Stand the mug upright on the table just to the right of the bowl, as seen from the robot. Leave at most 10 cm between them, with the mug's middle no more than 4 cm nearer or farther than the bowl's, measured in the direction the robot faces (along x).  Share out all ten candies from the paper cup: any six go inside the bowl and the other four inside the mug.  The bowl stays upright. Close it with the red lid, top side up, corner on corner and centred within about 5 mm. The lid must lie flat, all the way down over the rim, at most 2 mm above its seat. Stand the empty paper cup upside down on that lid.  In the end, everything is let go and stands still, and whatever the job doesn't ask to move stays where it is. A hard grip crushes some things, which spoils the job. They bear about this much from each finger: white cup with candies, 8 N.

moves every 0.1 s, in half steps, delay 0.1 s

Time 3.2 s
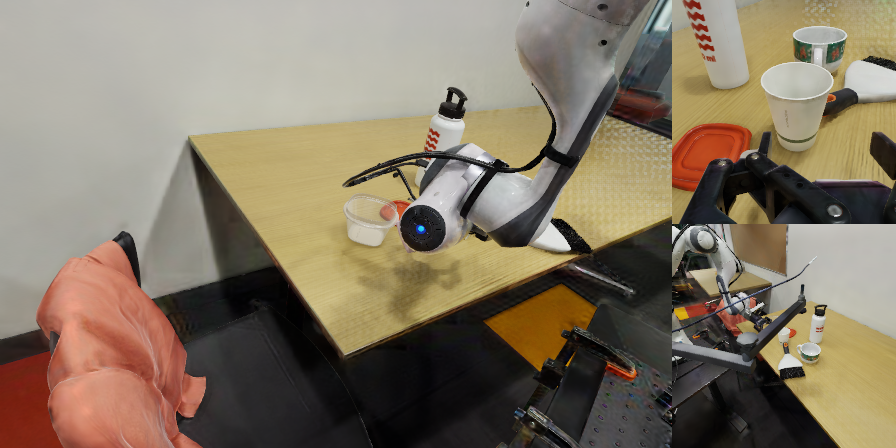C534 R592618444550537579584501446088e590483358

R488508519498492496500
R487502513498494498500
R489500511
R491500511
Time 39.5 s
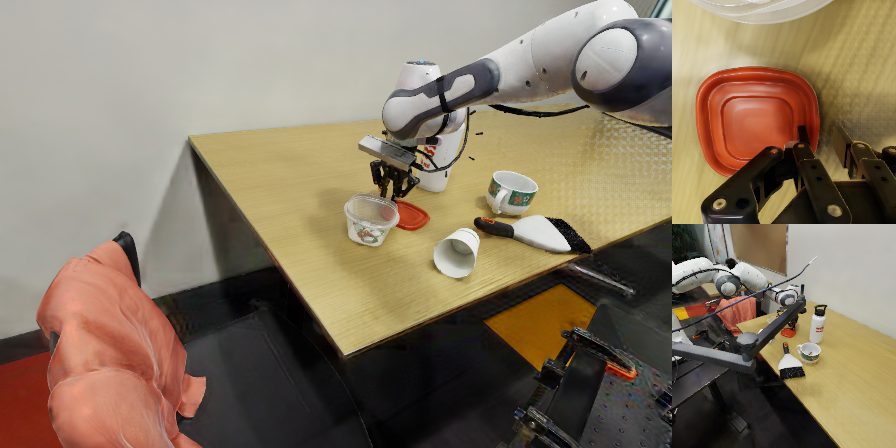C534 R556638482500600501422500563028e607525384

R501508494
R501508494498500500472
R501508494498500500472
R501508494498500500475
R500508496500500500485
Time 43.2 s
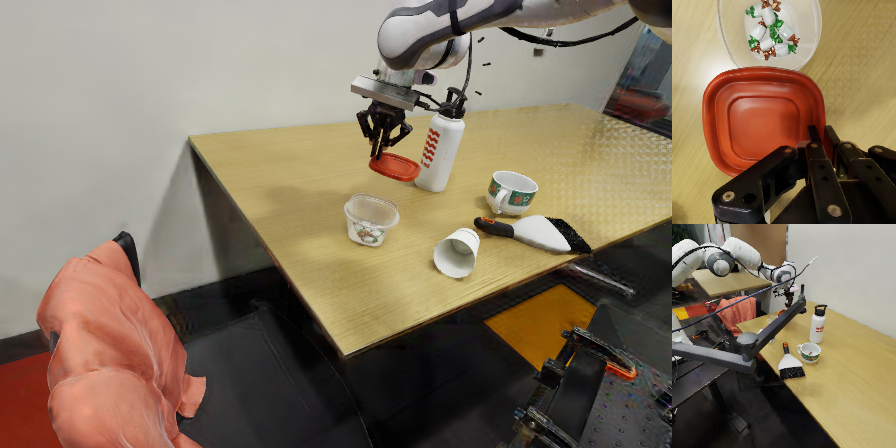C534 R537603470497600499408498538010e604500378

R457540418503472494490
R478542448506484495490
R498520478506492497490
R510500497506496497490
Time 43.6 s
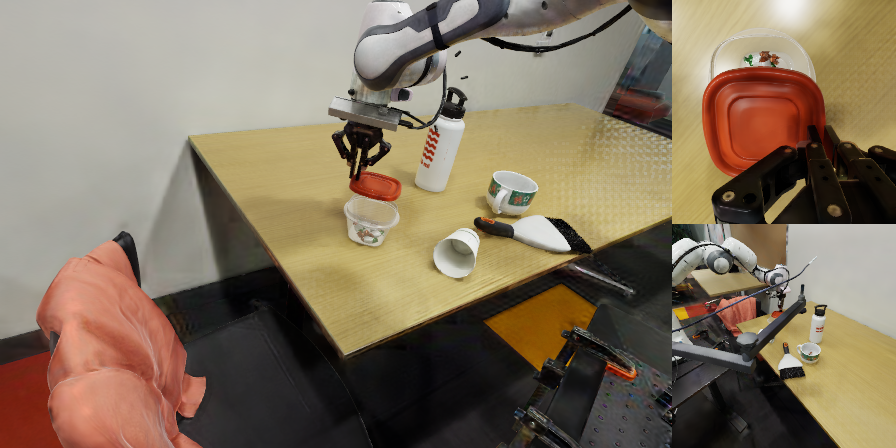C534 R529613458499600497404500528010e600499376

R515484506508498499490
R513476511508498499490
R515476508508498499490
R515476506506498497490
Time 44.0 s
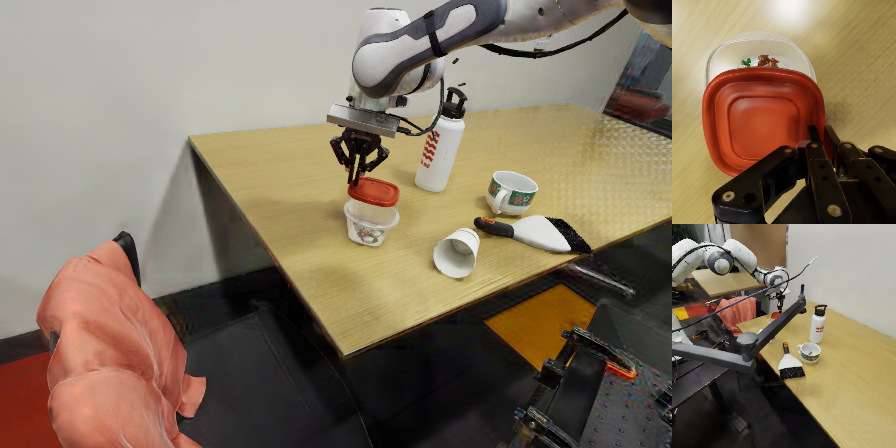C534 R529613459499600498404500527010e600500376

R514478503
R514480499
R510486495
R505494493
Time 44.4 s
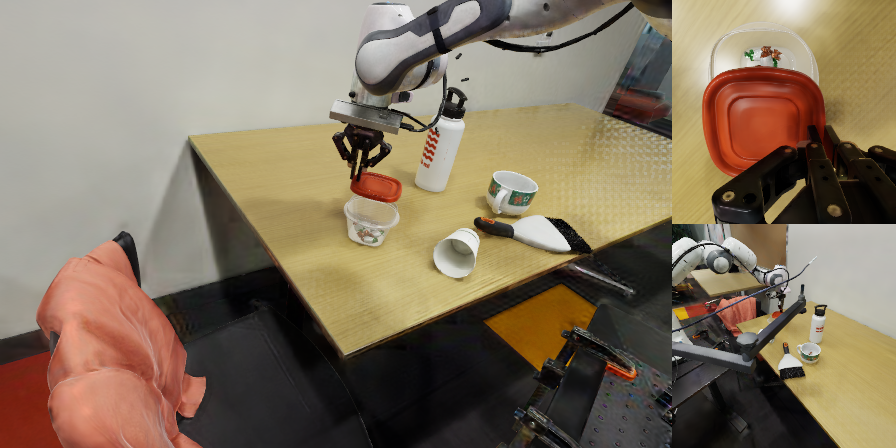C534 R530611460500600500404500527010e601498376

R503500494
R500504498
R500506500
R498504504
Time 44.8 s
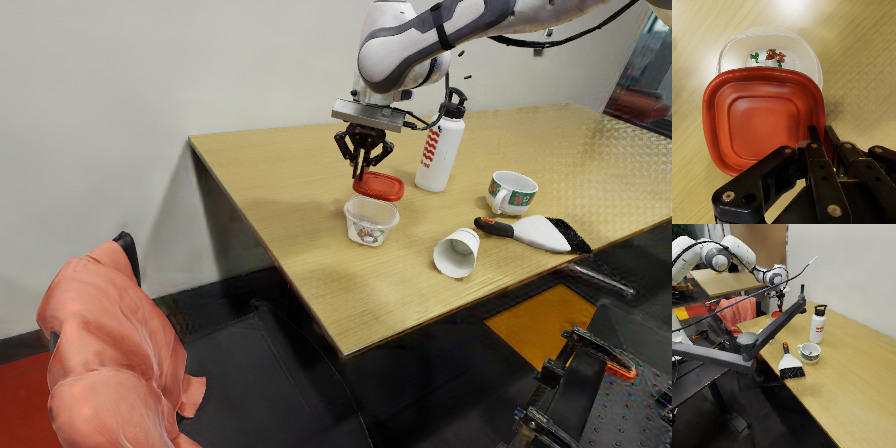C534 R531610459500600499403501526010e601496375

R498502504
R496502504
R496502502
R496502502
R496502502
R496502502
R493508487
R489514471500504500491
R485524457
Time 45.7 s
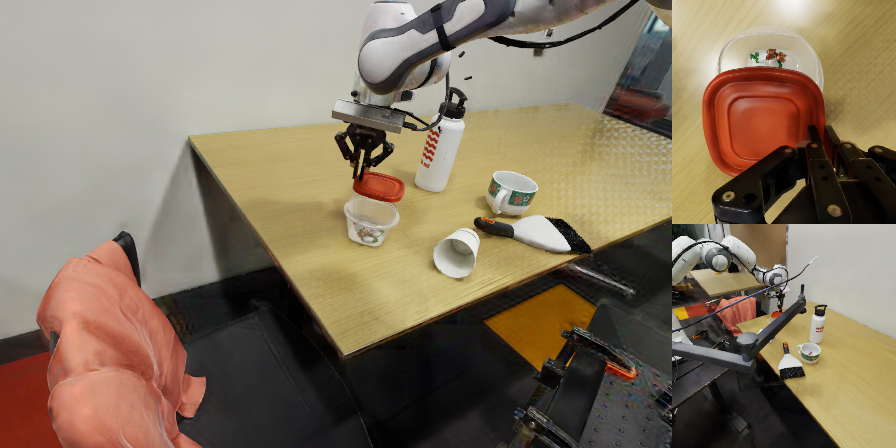C534 R531611459500600500404500527010e601497375

R484530445500504500491
R489532453
R496530464
R504518479
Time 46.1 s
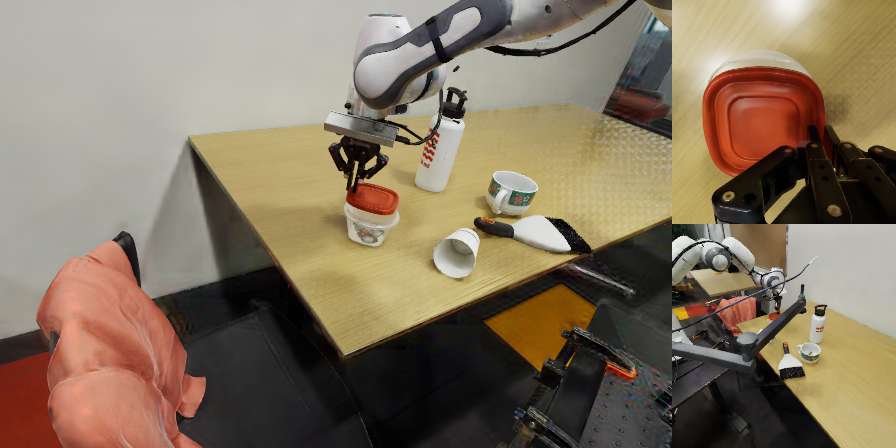C534 R528617452499600499404499529010e600496375

R505508489
R506500495
R504498496
R504498496
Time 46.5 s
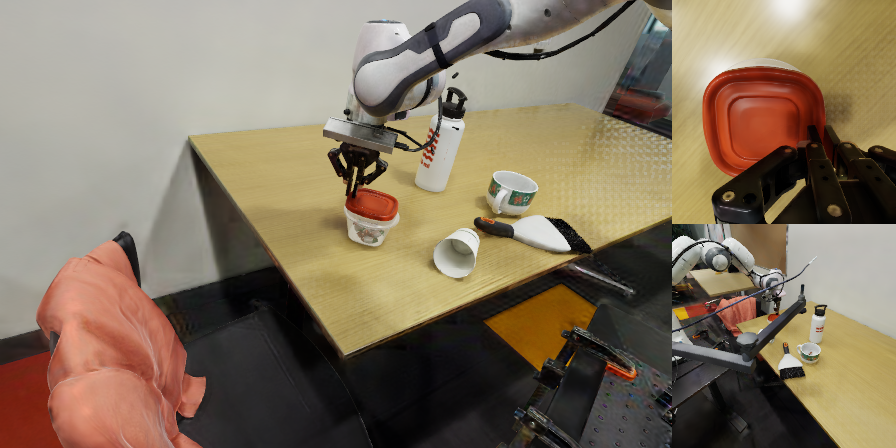C534 R528618452499600499404500529010e600496375

R504498496
R504498496
R504498496
R502496496
R502496496
R502496498
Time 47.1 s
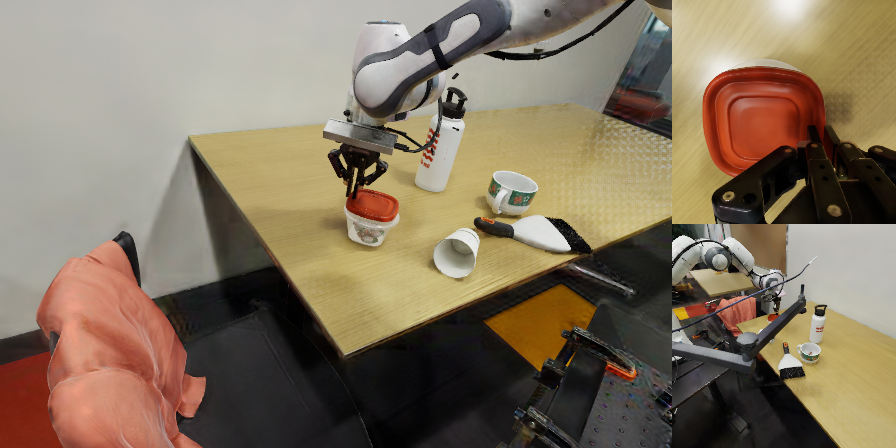C534 R529618451500600500404500529010e600496374

hold
hold
hold
hold
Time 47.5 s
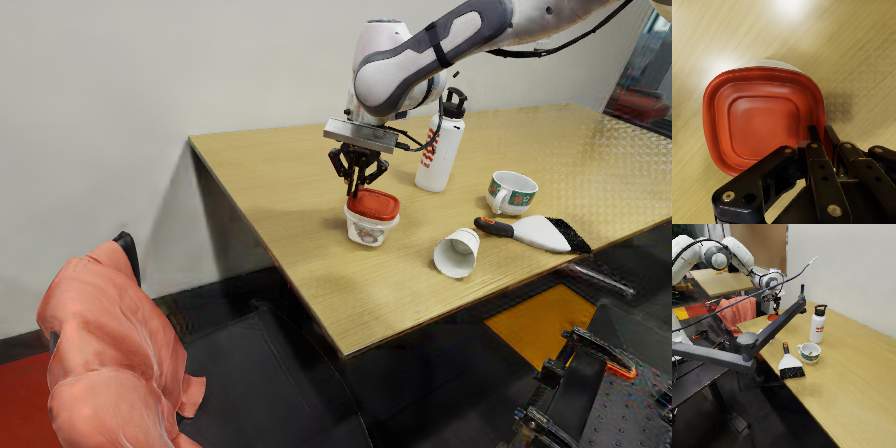C534 R529617451500600500404500529010e600495374

hold
R498506500
R498510500
R498514500
R498518502
R498520502
R496524504
R494522505
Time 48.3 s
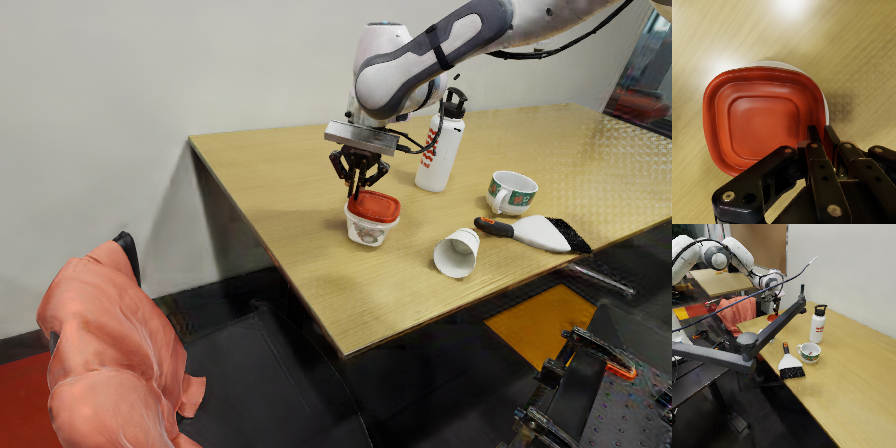C534 R530619451500600500404500529010e600495374

R492520505
R494518503
R494516505
R494514505
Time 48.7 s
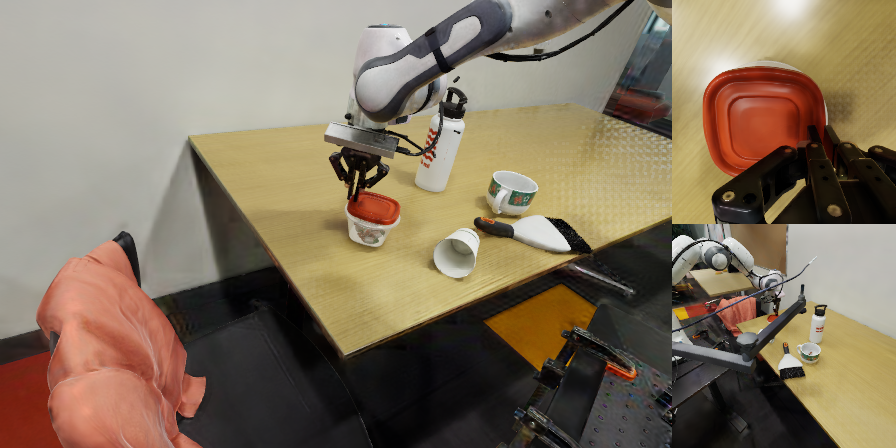C534 R529619450500600500404500529010e600496374

R494514505
R494512505
R493508507
R493506507
R494506505
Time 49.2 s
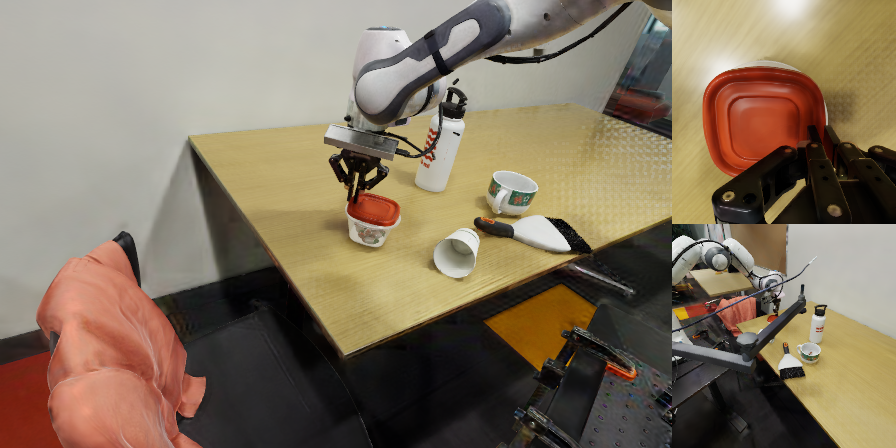C534 R529620451500600500404500529010e600497374

R496506502
R498506500
R498504500
R500504498
